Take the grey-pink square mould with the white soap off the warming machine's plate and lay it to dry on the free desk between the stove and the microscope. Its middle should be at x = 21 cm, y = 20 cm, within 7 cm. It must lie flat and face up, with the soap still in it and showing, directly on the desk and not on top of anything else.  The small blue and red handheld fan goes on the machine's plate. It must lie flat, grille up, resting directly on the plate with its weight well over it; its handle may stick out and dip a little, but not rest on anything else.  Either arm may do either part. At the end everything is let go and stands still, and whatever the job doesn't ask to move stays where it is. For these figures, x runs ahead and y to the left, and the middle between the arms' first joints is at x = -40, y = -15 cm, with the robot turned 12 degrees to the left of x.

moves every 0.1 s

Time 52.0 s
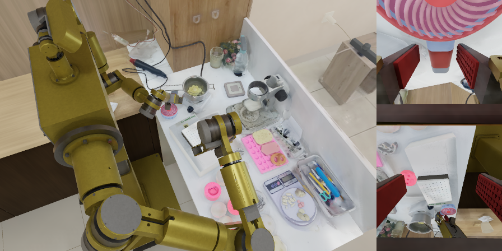C557 R517743377488595529408500462082e539684281 L479789471510582556402500518047e416744465

L501510507
L500506505500500501460e494502496
L500502502500500501460e495502493
L499501499500499500462
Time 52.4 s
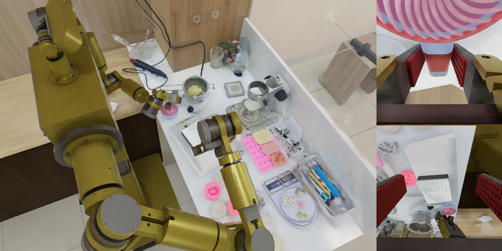C557 R517743377488595529408500462082e539684281 L479791473509582556402499518033e414745465

L500500499500500500467
L500500500500500500467
L500500500500500500467
L499495496
L499490493
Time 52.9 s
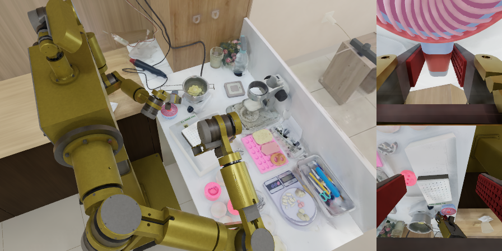C557 R517743377488595529408500462082e539684281 L478790472509582557402499518033e414745464

L499489492
L500492494
L498495492498501501490
L496496489496503502490e495501491
